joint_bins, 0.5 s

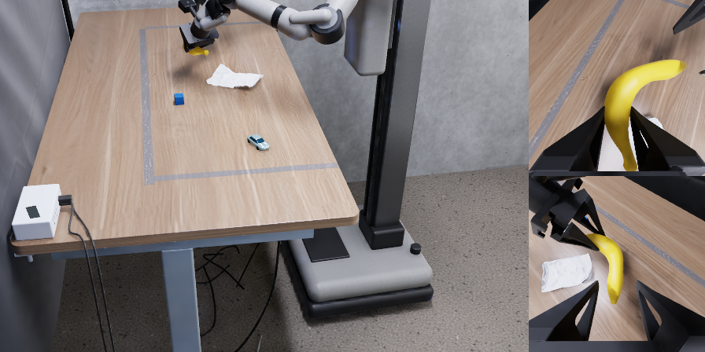R joints -14 42 -7 -137 47 75 -8, 526 -113 142, 53 46 -71, 65 -76 -1, 57. L joints -38 27 -36 -104 14 56 -46, 578 -7 100, 23 -59 -77, -93 -37 1, 36. Torso joints 704. Base. Camera 730 1796 806, -17 -82 -55, -98 20 0

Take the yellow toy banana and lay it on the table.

120 116 100 153 105 111 128 166 128 128 128 128 128 128 128 0 128 128 128 128
